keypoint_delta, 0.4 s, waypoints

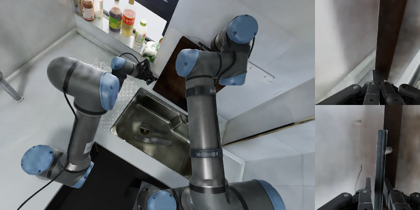R 406 490 548, 28 80 53, -36 60 -71, 19. L 251 896 626, 85 50 16, 18 0 -98, 0. Camera 1210, 26 87 42, 96 -28 0

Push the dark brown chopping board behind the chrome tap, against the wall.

R525500488498503496501498502 L525501488500501499500501499
